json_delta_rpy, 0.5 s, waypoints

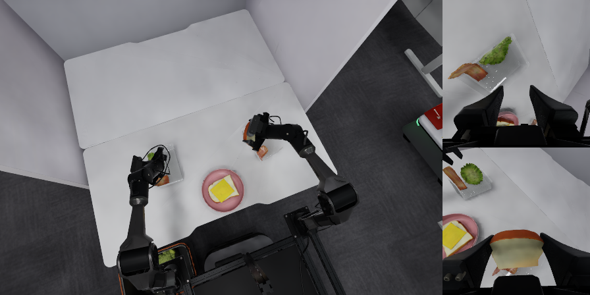R 432 -202 219, 49 43 -76, 77 -61 15, 88. L 450 196 159, 41 -24 -88, 69 -54 48, 51. Camera 142 34 1103, 28 -11 -95, -35 -94 0

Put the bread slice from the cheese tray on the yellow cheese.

{"right": {"position": {"x": 21.9, "y": 68.9, "z": 21.2}, "rotation": {"roll": 22.5, "pitch": 8.2, "yaw": -14.8}, "grip": 0.81}, "left": {"position": {"x": -8.2, "y": -39.1, "z": 32.0}, "rotation": {"roll": -23.0, "pitch": 13.9, "yaw": 16.1}, "grip": 0.52}}
